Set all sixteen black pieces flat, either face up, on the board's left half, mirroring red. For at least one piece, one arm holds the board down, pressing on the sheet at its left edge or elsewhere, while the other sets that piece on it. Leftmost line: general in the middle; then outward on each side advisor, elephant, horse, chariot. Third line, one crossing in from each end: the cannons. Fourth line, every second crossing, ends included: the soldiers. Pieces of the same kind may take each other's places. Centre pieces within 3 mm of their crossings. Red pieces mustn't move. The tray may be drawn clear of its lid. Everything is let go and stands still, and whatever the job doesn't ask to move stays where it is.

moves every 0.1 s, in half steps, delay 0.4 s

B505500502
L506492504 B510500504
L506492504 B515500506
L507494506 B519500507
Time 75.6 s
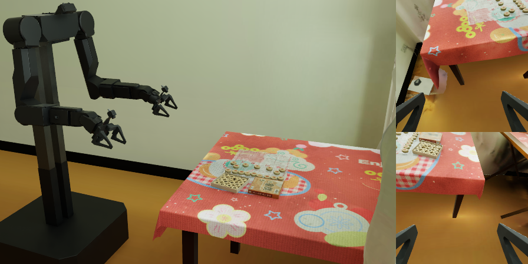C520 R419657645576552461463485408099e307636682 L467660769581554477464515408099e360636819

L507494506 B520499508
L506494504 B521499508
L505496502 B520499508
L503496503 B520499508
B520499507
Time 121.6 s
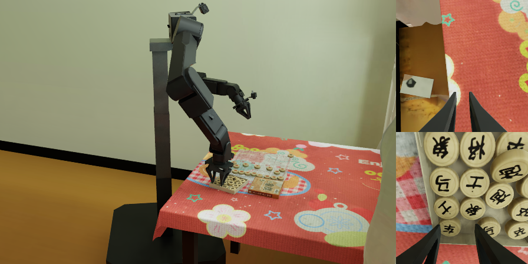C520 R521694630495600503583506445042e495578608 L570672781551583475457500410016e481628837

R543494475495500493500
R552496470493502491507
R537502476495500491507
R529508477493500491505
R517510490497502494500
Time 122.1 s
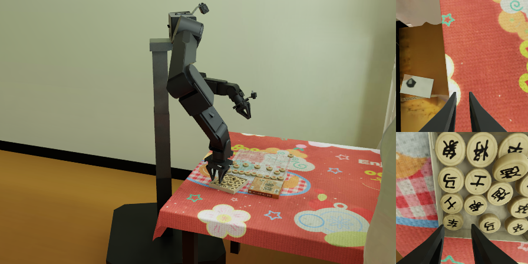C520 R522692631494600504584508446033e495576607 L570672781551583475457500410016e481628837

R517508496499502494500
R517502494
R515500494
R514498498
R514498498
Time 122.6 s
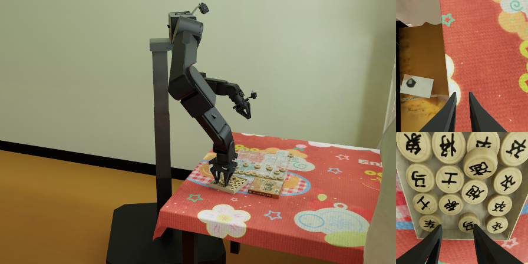C520 R526693627497600501584503446038e496577608 L570672781551583475457500410016e481628837

R514498498
R514498498
R510498497
R506498499
hold
hold
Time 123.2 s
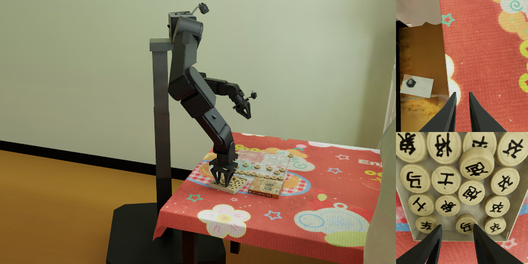C520 R527694626498600500584502446038e496577608 L570672781551583475457500410016e481628837

hold
hold
R502500496498498500500
R502500496
R504500499
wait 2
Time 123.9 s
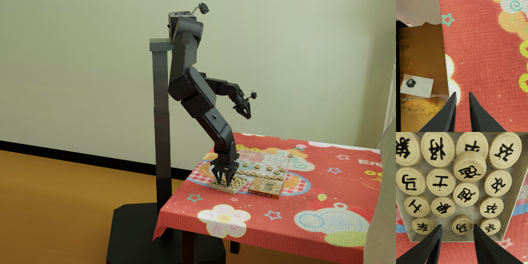C520 R528693626499600500584500446038e496577608 L570672781551583475457500410016e481628837

hold
hold
R498504500
R498508502
R498512502
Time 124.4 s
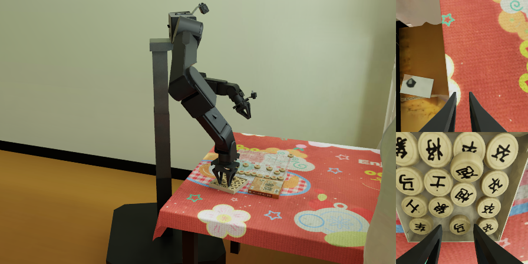C520 R529693626500600499584500446038e496577608 L570672781551583475457500410016e481628837

R498514502
R498512500
R496512500
R494512501
R494512503
R492512503
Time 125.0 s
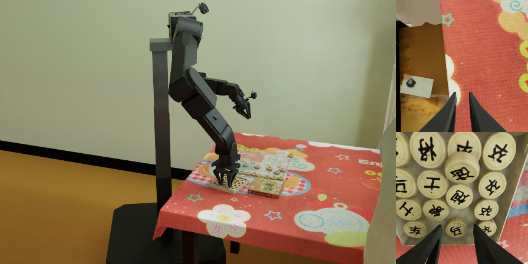C520 R530694625501600499584499446038e496579608 L570672781551583475457500410016e481628837

R492512503
R492512503
R492512503
R492512503
R492512503
R490504503
R490496501
R488486501
R492476501
R486476500
R490476499
R490484501
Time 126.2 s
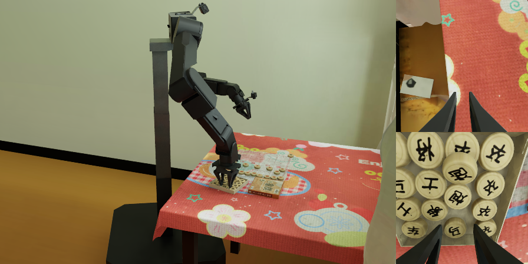C520 R530694625501600499584499446038e496578608 L570672781551583475457500410016e481628837

R490490501
R490496501
R490496499
R490496499
R490496499
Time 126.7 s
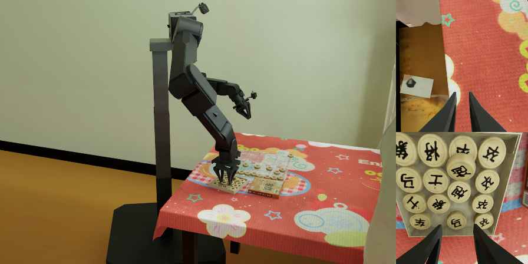C520 R530691625501600499584499446038e496575607 L570672781551583475457500410016e481628837

R492496499
R496498500
hold
hold
hold
R498510502
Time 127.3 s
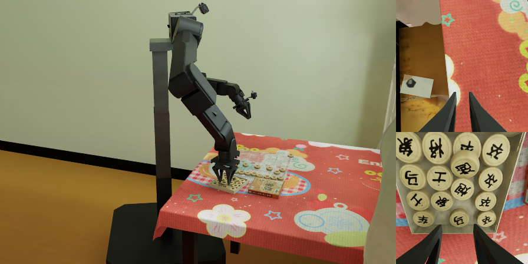C520 R529690625500600499584499446039e496575607 L570672781551583475457500410016e481628837

R500518502
R500524502
R500528504
R506524503
R506522501
R504520500500492500500
R504520502502484500500
R503514504502490500500
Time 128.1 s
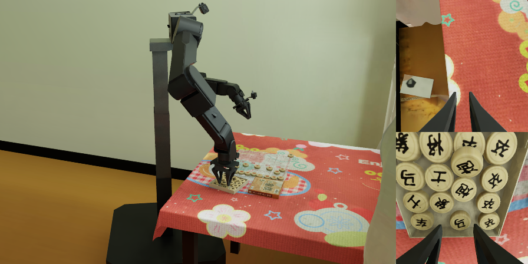C520 R528693625500600499584499446039e496576608 L570672781551583475457500410016e481628837

R504510502
R501508504
R501508504
R501510506
R501508504
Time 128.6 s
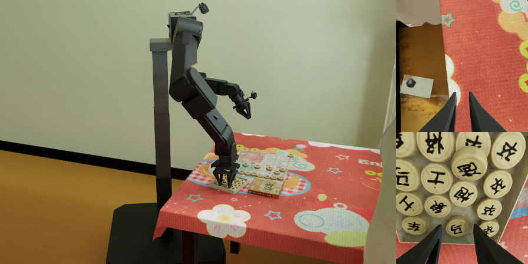C520 R529695625501600499588499452039e496578608 L570672781551583475457500410016e481628837

R500504502
hold
hold
R500502498500500500484
R500502500500500500484
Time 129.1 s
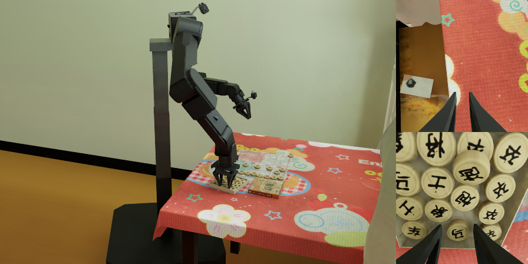C520 R529696625501600500588499452039e497579609 L570672781551583475457500410016e481628837

R502500500500500500490
R502498502
R502488502
R504478502
R504464502500500500506
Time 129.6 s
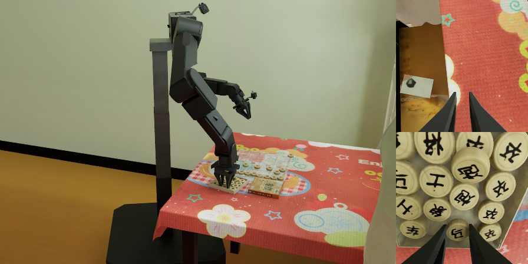C520 R529696625500600499588499452027e497579609 L570672781551583475457500410016e481628837

R504450500
R519442527
R544438554
R582458601504506497500
R610478620505514493500
R622496642511524489500
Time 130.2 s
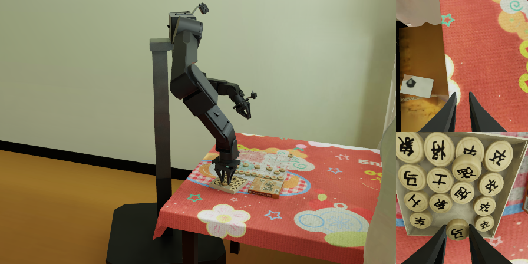C520 R530690625499600498587500451027e498576608 L570672781551583475457500410016e481628837

R606502640511530495500
R608498624505538495500
R614494623505544493500
R606496624507548495500
R604500618506550497500
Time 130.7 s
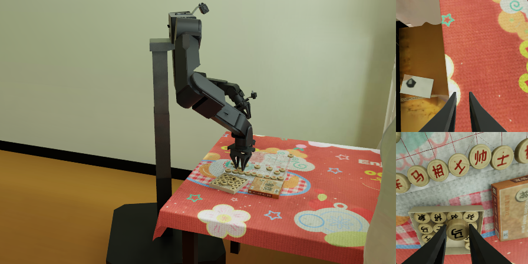C520 R548685647497600497580500441027e502586613 L570672781551583475457500410016e481628837

R607500616504550499500
R605498614502552498500
R599500613504550499500
R591502608504548500500
R584504591502544502500
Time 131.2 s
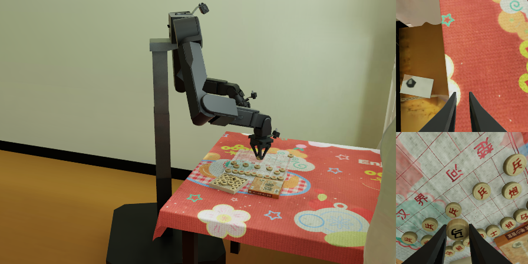C520 R573684676499600498551499414027e513610633 L570672781551583475457500410016e481628837

R577504582502542500500
R553528557502534502500e559496578
R534552538501528504500e545494564
R513562506497518506500
R503562494499512506500
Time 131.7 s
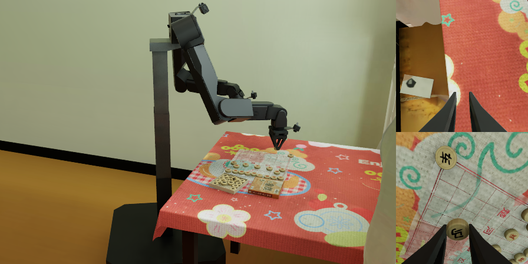C520 R596683703501600499512499401027e531621661 L570672781551583475457500410016e481628837

R502542498501506506500
R512520499501504504500
R516504500
R508500501
R498504502
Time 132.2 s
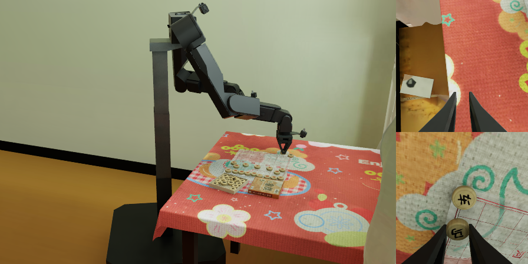C520 R604695710500600499495499400027e540620675 L570672781551583475457500410016e481628837

R496504503
R498502504
R498502504
R498502504
R496502503
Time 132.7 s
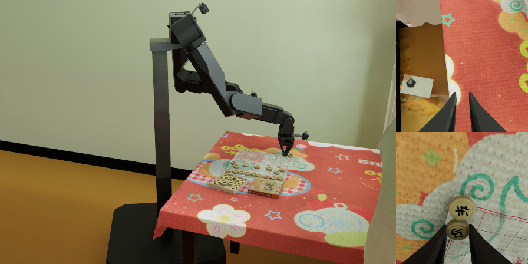C520 R606695709500600498495498400027e542619677 L570672781551583475457500410016e481628837

R496502501
hold
hold
R496500500500502502500
R494500497500502504500
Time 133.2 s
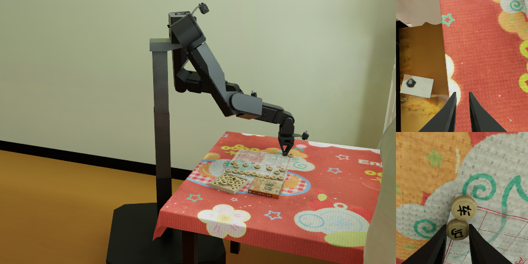C520 R606695710500600500494500400027e542620677 L570672781551583475457500410016e481628837

R494500499
R498500500
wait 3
R500500498498502500518
R500502498498502500518
R500502500500500500513
hold
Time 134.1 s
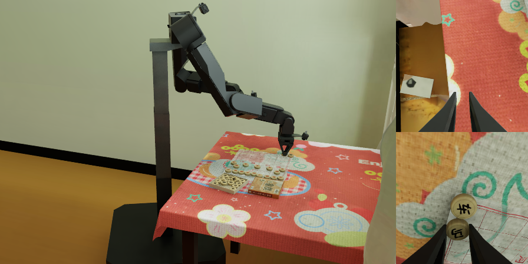C520 R606695710499600500493500400027e542620677 L570672781551583475457500410016e481628837

hold
hold
hold
R498494498
R499486496
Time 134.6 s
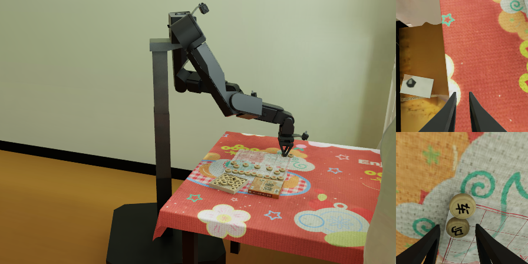C520 R606695710499600499492499400043e542620677 L570672781551583475457500410016e481628837

R501468494
R503454492500504498500
R527468479499516496500
R548486474497526496500
R541512479498534500500
R534518498500534498500
R509526505502522502500
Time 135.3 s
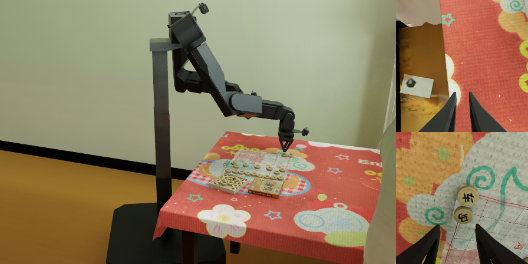C520 R606688711499600501488501401043e543619677 L570672781551583475457500410016e481628837

R498526498500510504500
R501512488
R507500493
R508494499
R508494499
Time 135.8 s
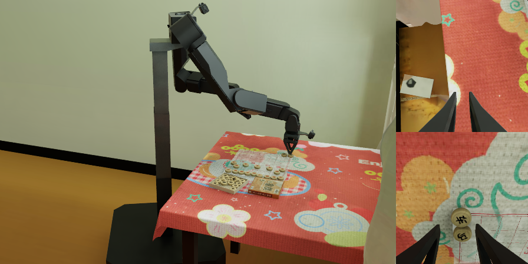C520 R612692709500600500468500405043e546617682 L570672781551583475457500410016e481628837

R508494501
R508494499
R506496499
hold
hold
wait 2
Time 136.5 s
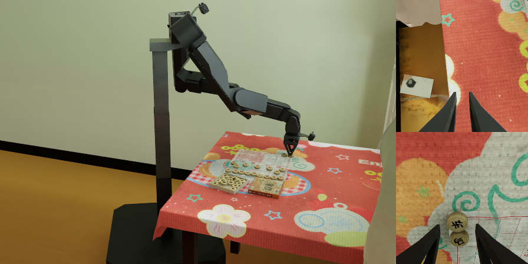C520 R613693707500600499467499406043e547617683 L570672781551583475457500410016e481628837

hold
R500512500
R502522500
R498520502
R497512506
R500504504
R501502504
R503500504
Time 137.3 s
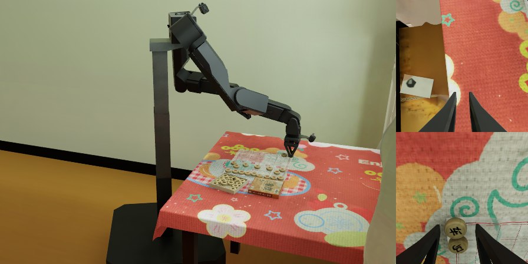C520 R613695707500600499466499406043e548616683 L570672781551583475457500410016e481628837

R501498506
R501498506
R501498506
R500500504
R501500504
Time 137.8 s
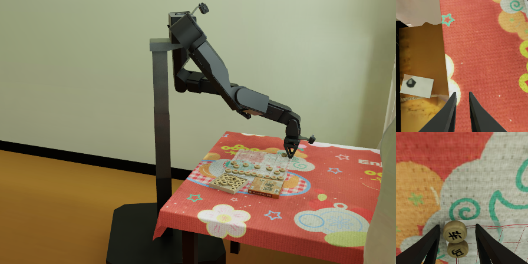C520 R613696707500600499466499406043e549615685 L570672781551583475457500410016e481628837

hold
hold
hold
hold
hold
R500498498500500500479
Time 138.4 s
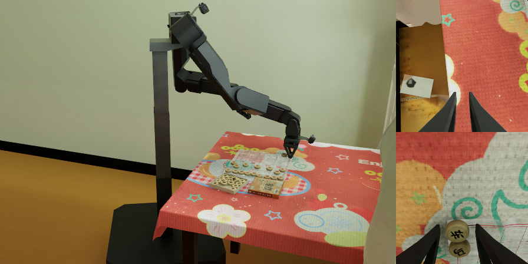C520 R613696707500600499466499406043e549615685 L570672781551583475457500410016e481628837

R500500498500502500479
R500500496500502500488
hold
hold
hold
R500498498500500500506
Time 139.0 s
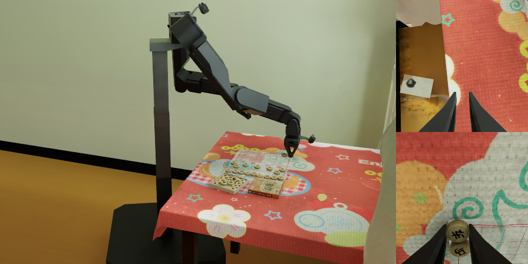C520 R613696708500600499466499406027e549615685 L570672781551583475457500410016e481628837

R500496498
R497498494498502502500
R495496493496504501500
R497498496
hold
R496502498
R496502498
R498502498
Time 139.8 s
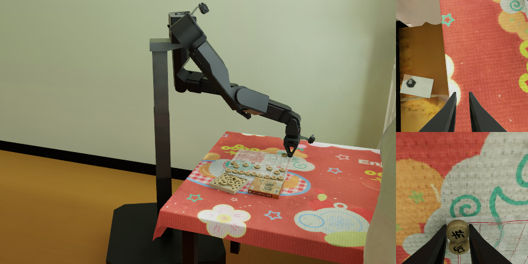C520 R613696707498600499464499407027e549615685 L570672781551583475457500410016e481628837

R498502498
R496504498
R496504498
hold
hold
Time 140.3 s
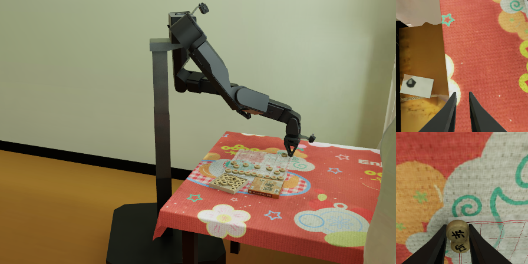C520 R613695707499600499464499407027e549615685 L570672781551583475457500410016e481628837

R499502496
R497502494498502502500
R497502496
R496502498
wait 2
R500504500
R502506502
R503502504
hold
R505496505
R507496505
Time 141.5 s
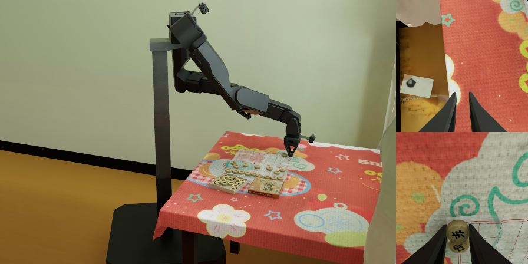C520 R613695707499600498463498407027e549615685 L570672781551583475457500410016e481628837

R507496505
R505496505
R503498506
R501498506
R501498504
hold
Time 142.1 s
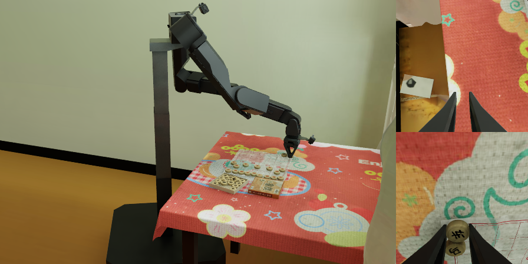C520 R613696706498600497462496407027e549615685 L570672781551583475457500410016e481628837

hold
hold
R501500504502498498500
R501500506504498499500
R500502504
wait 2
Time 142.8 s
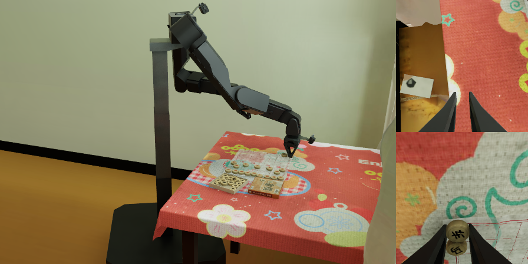C520 R613696706498600497463497407027e549615685 L570672781551583475457500410016e481628837

hold
R498502500500500500515
R498502498500500500515
R498502500500500500510
hold
hold
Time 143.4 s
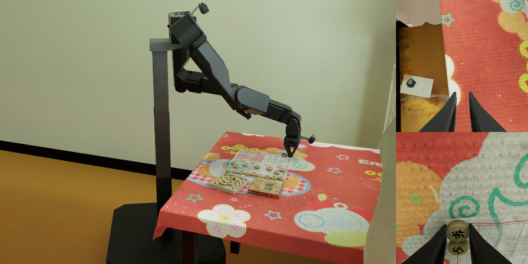C520 R613696707498600498464498407028e549615685 L570672781551583475457500410016e481628837

hold
R497494494
R493486489
R491460489
R485444474
R458452436496496498500
R427470408499492496500
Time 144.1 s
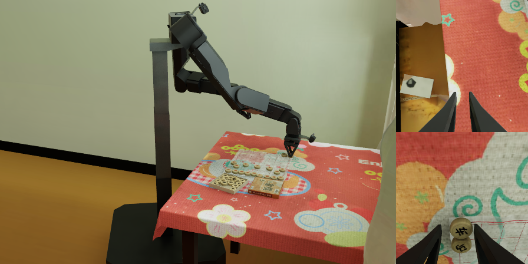C520 R614694709499600500464500407040e548616684 L570672781551583475457500410016e481628837

R394498378496482498500
R385506374496474499500
R393498379498464498496
R400490384499454496500e408452357
R399490376496448498493e416428356
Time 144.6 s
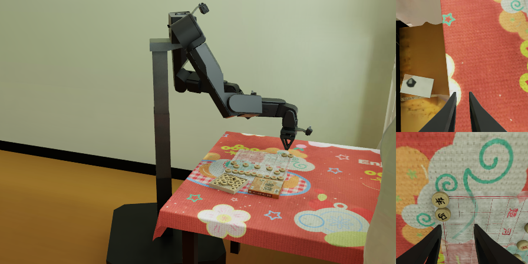C520 R604684698499600501467501405040e537619668 L570672781551583476457500410016e481628837

R394492367492440499495
R389500379496438501500
R383502380496438501500
R387500372496440503500
R387502372494440503500
